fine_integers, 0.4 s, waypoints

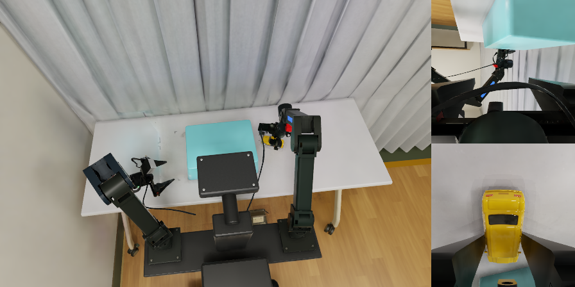R 448 -261 19, 8 19 -98, -93 36 -1, 43. L 254 224 185, 35 -91 -24, 93 37 -2, 83. Camera -181 42 1135, 50 -2 -87, -7 -100 -2
44832,-26120,1888,-16784,24401,1618,4338,25393,22436,18512,10579,15798,-8548,8342

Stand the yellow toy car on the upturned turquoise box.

43615,-22634,14539,-21421,21210,1883,0,25365,22415,18484,10577,15799,-8551,8379
